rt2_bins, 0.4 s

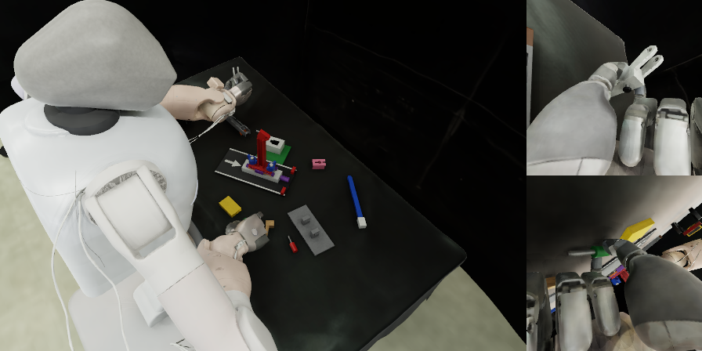R 266 -122 11, 23 57 -79, -91 41 2, 11, tips -41 -87 195, -39 -104 194, -22 -78 97, -3 -80 91, 16 -85 80. L 578 369 97, 46 89 -1, 89 -46 2, 19, tips -41 82 194, -41 112 195, -25 78 97, -3 80 93, 15 86 83. Camera -18 -594 950, 36 49 -79, 80 -61 -1

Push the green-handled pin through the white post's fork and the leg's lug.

0 128 128 130 128 128 128 255 128 128 128 128 128 128 128 128 128 128 128 128 128 128 128 128 128 128 128 128 128 249 128 128 128 128 128 128 128 128 128 128 128 128 128 128 128
